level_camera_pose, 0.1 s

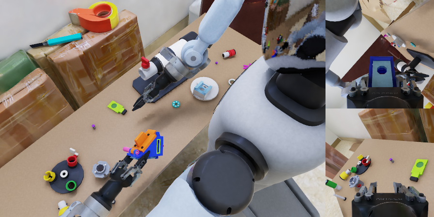R -105 842 510, -73 54 -42, -2 59 80, 39. L -63 755 296, 59 2 81, -61 67 42, 60. Camera 1415, 0 86 51, 100 0 0
R474710378427554458498559580039 L484689324559502581439567542060

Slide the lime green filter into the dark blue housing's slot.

R471711377429560465505555583038 L484689324559502581439567542019
